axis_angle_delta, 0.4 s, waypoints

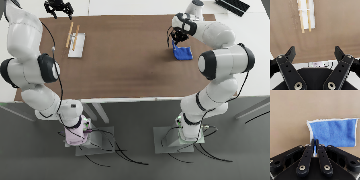R 525 -340 123, -2 16 -99, -10 -98 -15, 7. L 521 395 377, -5 -1 -100, -11 -99 2, 89. Camera -309 -11 1167, 40 -1 -91, -3 -100 0

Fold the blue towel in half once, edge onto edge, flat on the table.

right position: -1.5 -6.5 0.5; rotation: 0.98 -0.18 -0.01 21.7; gripper: 0.0
